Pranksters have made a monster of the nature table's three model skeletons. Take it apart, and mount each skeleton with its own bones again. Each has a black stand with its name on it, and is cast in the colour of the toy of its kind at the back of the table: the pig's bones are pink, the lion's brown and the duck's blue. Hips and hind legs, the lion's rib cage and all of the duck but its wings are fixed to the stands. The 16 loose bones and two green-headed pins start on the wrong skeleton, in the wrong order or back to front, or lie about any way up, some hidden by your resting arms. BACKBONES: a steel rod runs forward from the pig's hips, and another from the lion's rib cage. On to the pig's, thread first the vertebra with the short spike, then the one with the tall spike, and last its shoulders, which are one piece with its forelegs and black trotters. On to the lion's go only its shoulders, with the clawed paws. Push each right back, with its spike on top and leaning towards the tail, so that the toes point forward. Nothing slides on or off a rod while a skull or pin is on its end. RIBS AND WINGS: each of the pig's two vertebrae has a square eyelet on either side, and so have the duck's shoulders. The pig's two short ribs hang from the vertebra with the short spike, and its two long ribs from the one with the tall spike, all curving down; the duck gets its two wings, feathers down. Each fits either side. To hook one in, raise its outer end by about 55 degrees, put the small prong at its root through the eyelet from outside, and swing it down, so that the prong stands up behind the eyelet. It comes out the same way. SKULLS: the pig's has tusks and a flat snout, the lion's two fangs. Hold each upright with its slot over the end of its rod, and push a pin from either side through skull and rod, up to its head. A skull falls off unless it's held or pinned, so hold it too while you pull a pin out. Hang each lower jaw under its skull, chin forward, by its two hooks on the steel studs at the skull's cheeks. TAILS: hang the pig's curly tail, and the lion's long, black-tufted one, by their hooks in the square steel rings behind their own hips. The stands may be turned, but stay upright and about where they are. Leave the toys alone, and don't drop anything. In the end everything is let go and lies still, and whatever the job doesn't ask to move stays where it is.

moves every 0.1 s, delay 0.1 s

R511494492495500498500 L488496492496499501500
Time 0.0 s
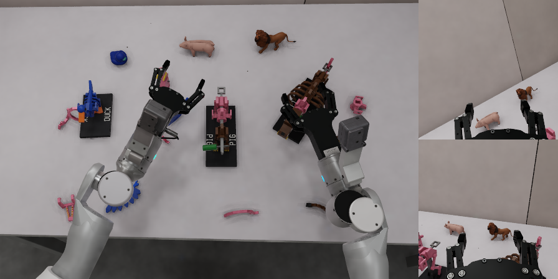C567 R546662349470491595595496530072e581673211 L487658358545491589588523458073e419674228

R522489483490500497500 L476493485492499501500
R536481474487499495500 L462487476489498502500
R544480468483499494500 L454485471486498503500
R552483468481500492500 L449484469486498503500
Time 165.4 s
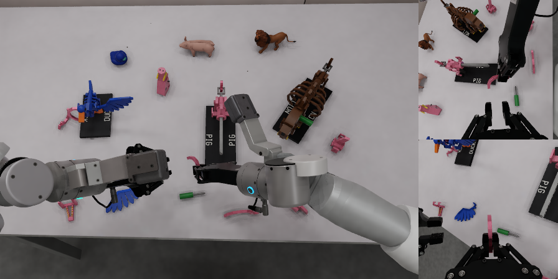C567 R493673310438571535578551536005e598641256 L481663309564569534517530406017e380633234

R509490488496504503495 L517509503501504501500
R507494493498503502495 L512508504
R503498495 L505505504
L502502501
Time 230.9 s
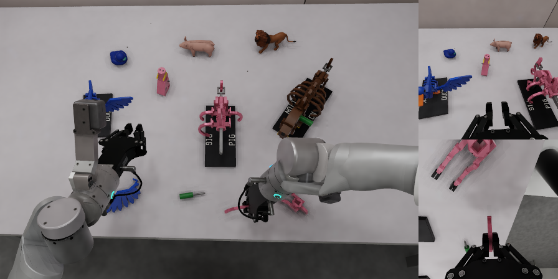C567 R518696296474596497509500400005e595594269 L462667332521548585597483486015e404669215

R500491509499511500495
R501484518498522500495
R500479525499527500495
R500477527499529500495
R499478526499530500495
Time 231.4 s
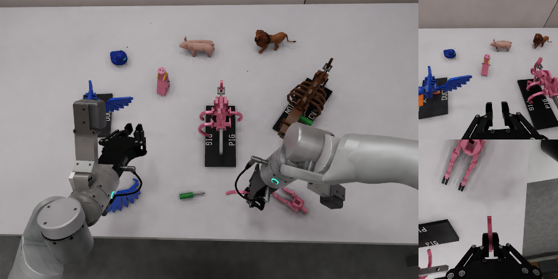C567 R518690303474597503476497403005e597594268 L462667332521548585597483486015e404669215

R500479525498530500495
R500482521498528501495
R501484520499528500495
R501490514499523500495e496488501
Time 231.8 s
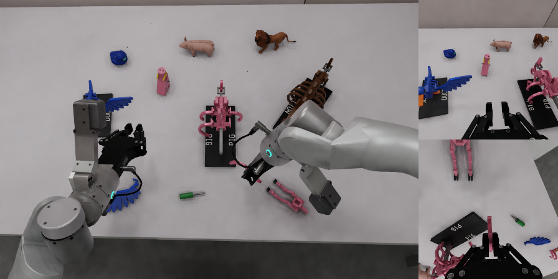C567 R519682313478597511437494423005e599596267 L462667332521548585597483486015e404669215

R501494510499517500495e494484501
R504495510499519499495
R503495510499523499495
R503495509499523499495
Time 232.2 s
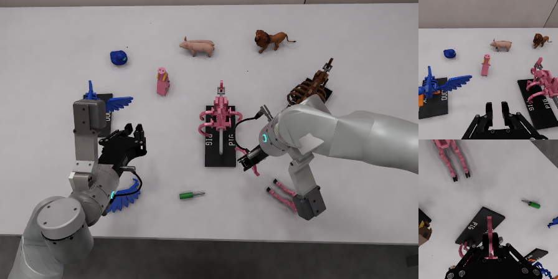C567 R520679317482597515415492447005e597592267 L462667332521548585597483486015e404669215

R502495508499521499495
R502496508499519499495
R501496507499518500495
R502496508499522500495
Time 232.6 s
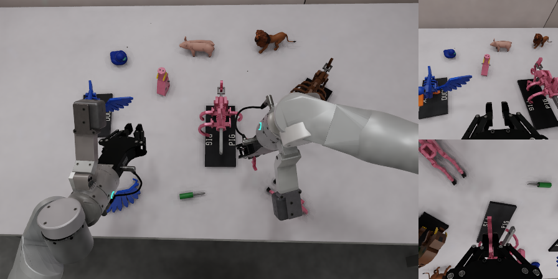C567 R520677320487598517403492476005e595589268 L462667332521548585597483486015e404669215

R503495509499525499495
R502496509499521499495
R500496508499517500495e495501503
R501498509499521500495
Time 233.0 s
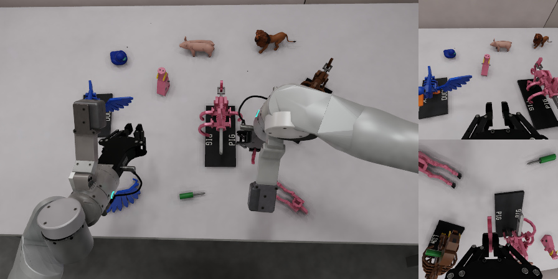C567 R522676323494598519401492509005e593588269 L462667332521548585597483486015e404669215

R501502511498526500495
R501506512498529500495
R501508513498530500495
R501510513498529500495e477499510
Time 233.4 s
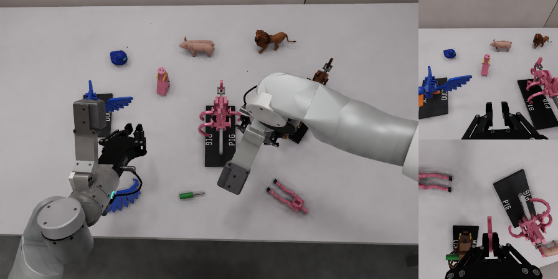C567 R523677328501599517412493548005e588590272 L462667332521548585597483486015e404669215

R501510514498529500495e475498510
R503509516498529498495
R502510516498530499495
R501511514498530500495
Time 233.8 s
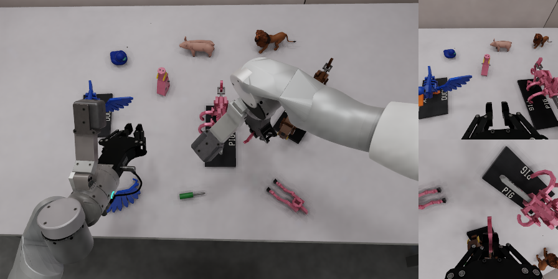C567 R524680334508599512442495581005e579591277 L462667332521548585597483486015e404669215

R501511514498530500495e475507508
R500511514498529500495e473506507
R503509515498527499495
R500507511498521500495
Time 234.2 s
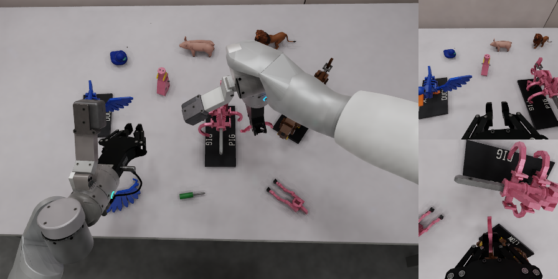C567 R524684339511599504482498598005e569595280 L462667332521548585597483486015e404669215

R495505508499516500495
R489500504499509500495
R486497501
R491498500e490494500
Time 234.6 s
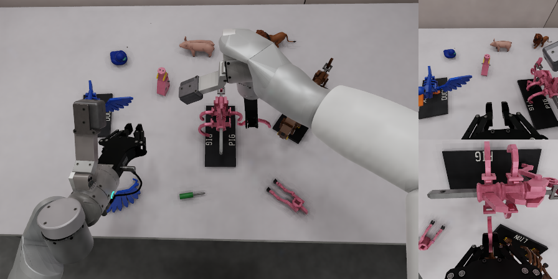C567 R522685342512599500501500600005e562598281 L462667332521548585597483486015e404669215

R497499500e495493499
R503498502
hold
hold
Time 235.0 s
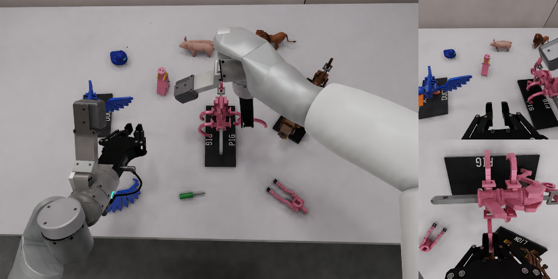C567 R520685342512599500502500600005e560597281 L462667332521548585597483486015e404669215

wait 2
R497499501
R494497501
R495498500
R495498500
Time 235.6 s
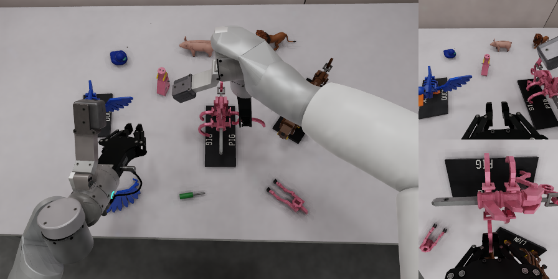C567 R519685342512599500502500600006e559597281 L462667332521548585597483486015e404669215

R493497500
R494498500
R497499500e496494499
Re497494499
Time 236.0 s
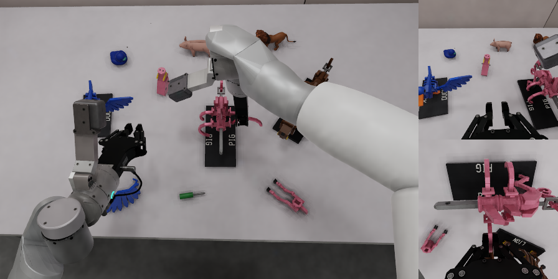C567 R517684342512599500502500600006e557596282 L462667332521548585597483486015e404669215

R501498501
hold
hold
hold
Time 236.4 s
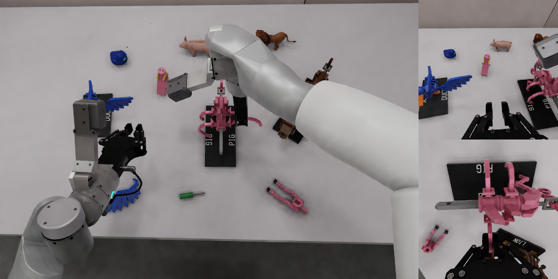C567 R517684342512599500502500600006e557595281 L462667332521548585597483486015e404669215

hold
R498500500500500501495
R497499500500500502495
R498501500500500508495
R499503500500500513495
R501504499500500514495
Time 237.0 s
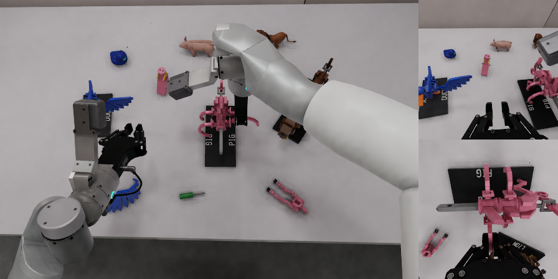C567 R516684342504600501502499600006e561595281 L462667332521548585597483486015e404669215

R500503499500500514495
R500503499499500515495
R500504500499500515495
R500505500499501515495
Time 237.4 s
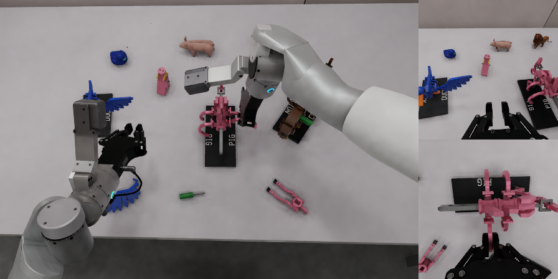C567 R516685342483598501501499600006e573599279 L462667332521548585597483486015e404669215

R500505499500501515495
R500504499500500514495
R499504499499500514495e519511493
R499505499499501514495
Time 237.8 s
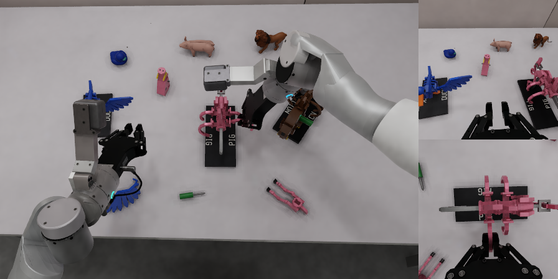C567 R516686342462593501501499600006e583604277 L462667332521548585597483486015e404669215

R500505500500501514495
R500505499500500515495
R500506499499500515495
R500506500499501514495
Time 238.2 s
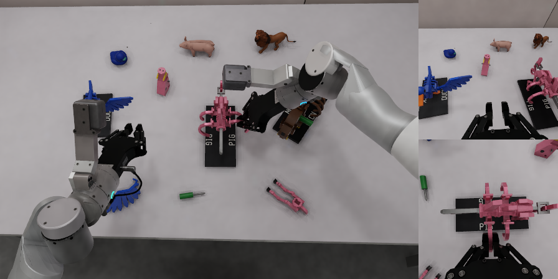C567 R515687342443582502501499600006e590609273 L462667332521548585597483486015e404669215

R500506500499501514495
R500506500499500514495
R500506499499500514495
R500504499499501508495
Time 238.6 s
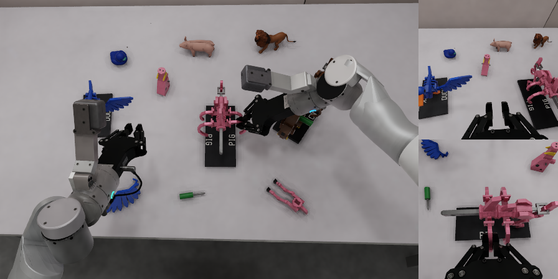C567 R514689342427568502501499600006e593616271 L462667332521548585597483486015e404669215

R501503499
hold
hold
hold
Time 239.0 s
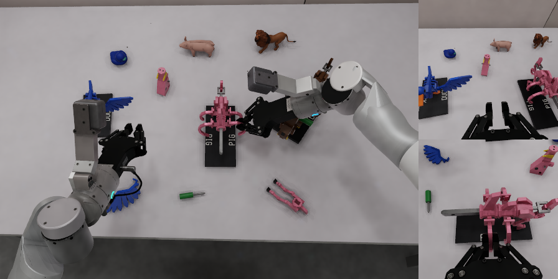C567 R514689342424565502502500600006e594618270 L462667332521548585597483486015e404669215

hold
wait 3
R500500500500500500514
R500500500500500500510
R500500500500500500507
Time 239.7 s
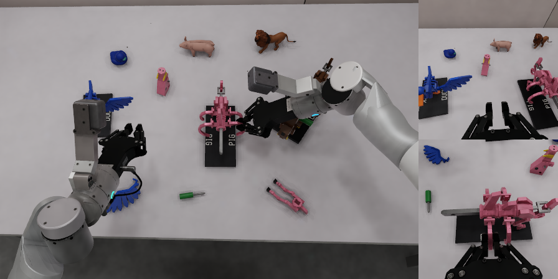C567 R514689342424565502502500600011e594618270 L462667332521548585597483486015e404669215

hold
hold
hold
R510492500
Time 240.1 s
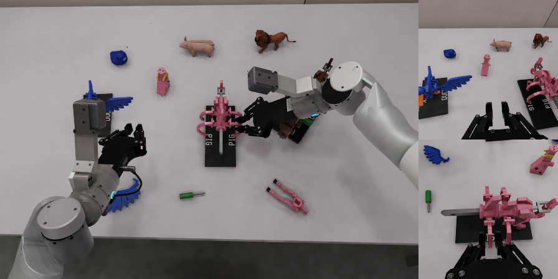C567 R514689342424565502502500600015e594618270 L462667332521548585597483486015e404669215

R519484500
R525478495502504502525
R524477486502506504525
R528478469502511507515
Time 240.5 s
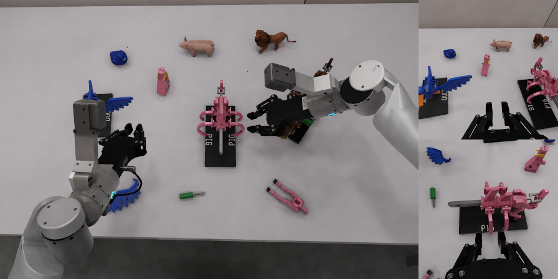C567 R522683340423563505506499600031e602615264 L462667332521548585597483486015e404669215

R530476459504516510500
R533485450503518511500
R533494447503518511500
R532513448503517510500
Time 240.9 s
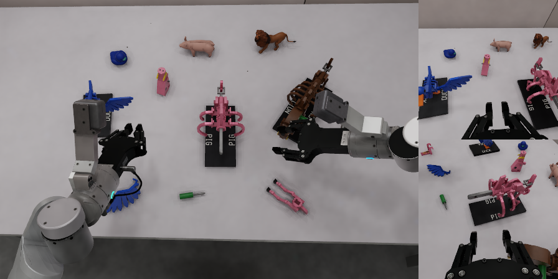C567 R535675324419551529531495595039e621612240 L462667332521548585597483486015e404669215

R530528450502517510500
R528542453500515509500
R526549457500514508500
R522546463500512507500
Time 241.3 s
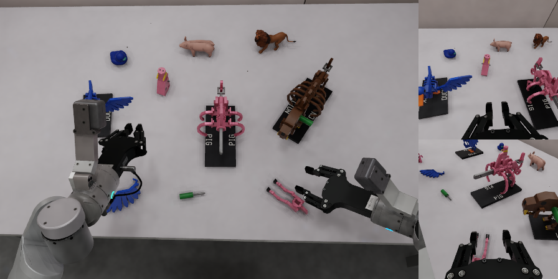C567 R547686307422537551554495584039e627611221 L462667332521548585597483486015e404669215

R520541467499510506500
R513532478499507504500
R506527485499505502500
R497515497500503501500e497514504
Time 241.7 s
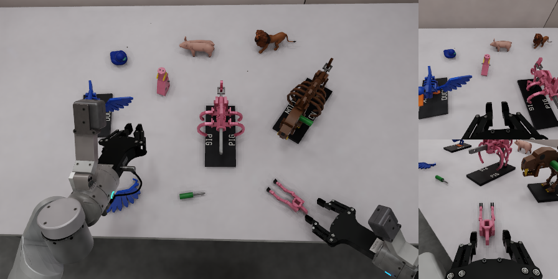C567 R554700296428530562565499576039e627614220 L462667332521548585597483486015e404669215

R491509503e497512503
R493503504
R497502501
hold
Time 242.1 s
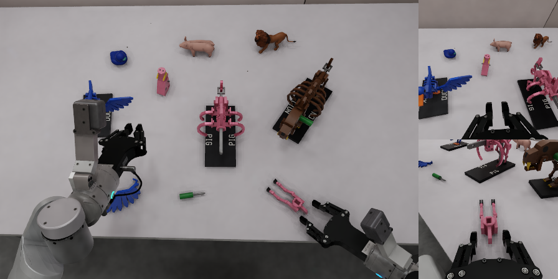C567 R552703297429530563566500575039e626618222 L462667332521548585597483486015e404669215

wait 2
R494502504
R490504508
R490503508
R493502507
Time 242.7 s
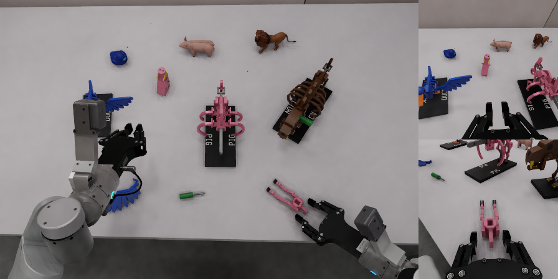C567 R550704298429530563566500575039e625620224 L462667332521548585597483486015e404669215

R493502507
R494502506
R495501505
R496501505
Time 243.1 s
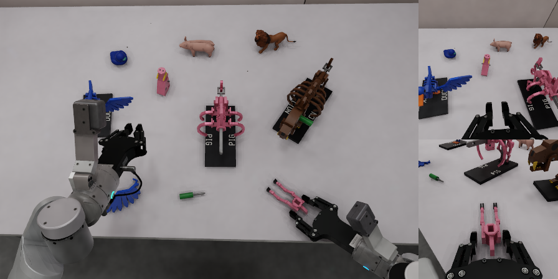C567 R547706300429530563566500575039e624622226 L462667332521548585597483486015e404669215

R495501505
R495501505
R496500504500500500491
R498499503501500500491
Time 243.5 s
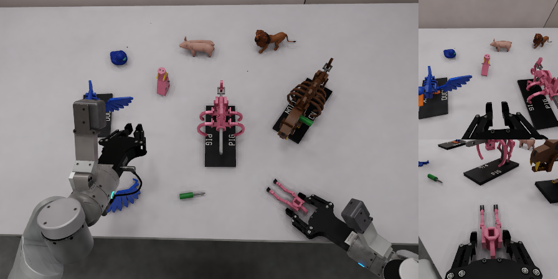C567 R545706302429530563566500575038e624623227 L462667332521548585597483486015e404669215

R500499502501500500464
R500499501500500500468
R500499500500500500473
R500500500500500500473
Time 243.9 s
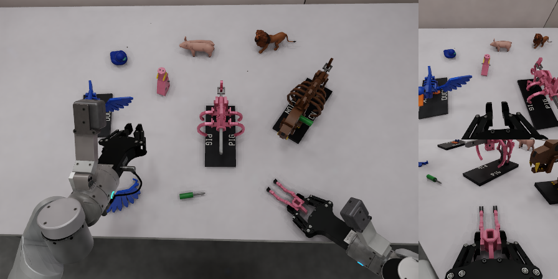C567 R545706302429530563566499575027e623623228 L462667332521548585597483486015e404669215

R500500500500500501473
hold
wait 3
R499490500
R499480500
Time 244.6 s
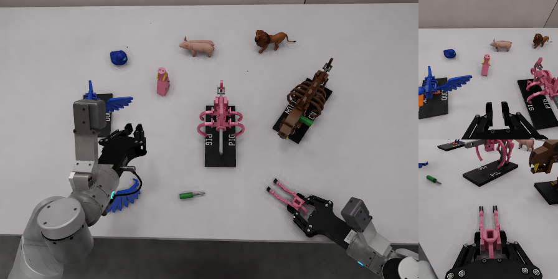C567 R545706302429530563566500575027e624623227 L462667332521548585597483486015e404669215

R500474502
R500474502
R500484501
R500493501
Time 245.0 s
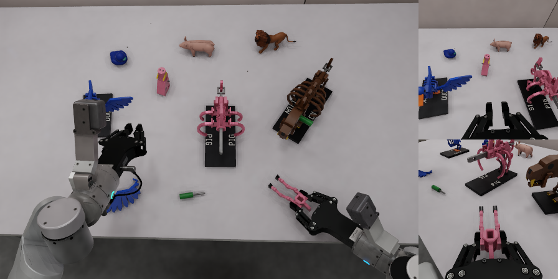C567 R545698302429530563566500575027e626618224 L462667332521548585597483486015e404669215

hold
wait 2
R494495502503492493490
R487491503506485486490
R484485508509482484490
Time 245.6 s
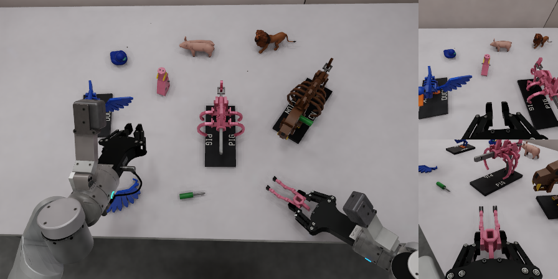C567 R543696302426534558560494580027e626617224 L462667332521548585597483486015e404669215

R483485508510480483490
R482485508511480482490
R481484508510480482490
R481483508510479482490
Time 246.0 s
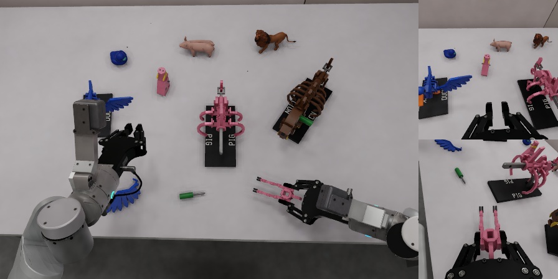C567 R536692304423549540528471591028e625615227 L462667332521548585597483486015e404669215

R481483508510479482490
R480484508510479482490
R480485508510479483490
R481488508510479483490
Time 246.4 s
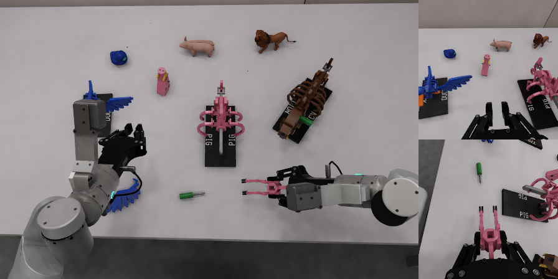C567 R529687306429567523489457590028e623613235 L462667332521548585597483486015e404669215

R482491508510480482490
R481494508510480482490e482501531
R480496507510479482490e479501533
R480500507509479482490
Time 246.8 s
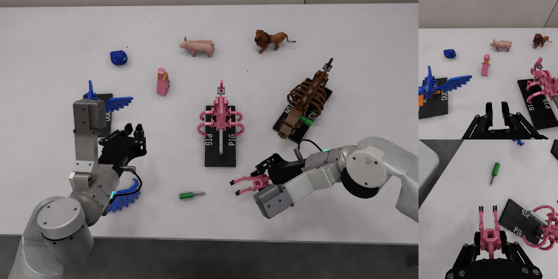C567 R522685308445582513450455574028e617612247 L462667332521548585597483486015e404669215

R481502507509479482490
R482503507509479482490
R482504507509479482490
R481504507510479482490
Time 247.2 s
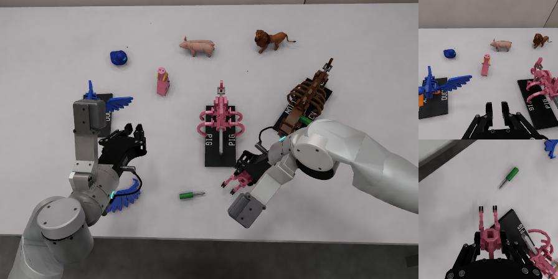C567 R515687311466594509419466548028e605610262 L462667332521548585597483486015e404669215

R482505506510479481490
R482505505509479481490
R482504506508480482490
R486503509507484485490
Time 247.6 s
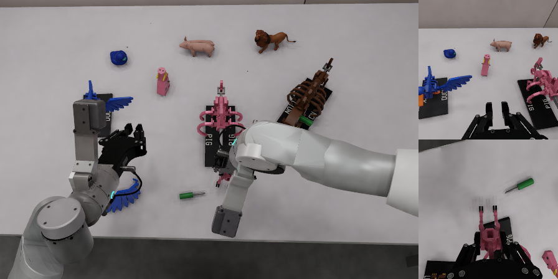C567 R508689313490598515402487517028e590606273 L462667332521548585597483486015e404669215

R489503511506487488490e465479512
R494502513503493494490e476479507
R499499516502498498490
R502499511
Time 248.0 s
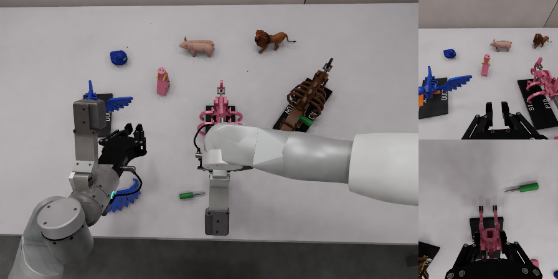C567 R504690317500598520400500502028e578600278 L462667332521548585597483486015e404669215

R500500503
hold
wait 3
R501500504
R501499507
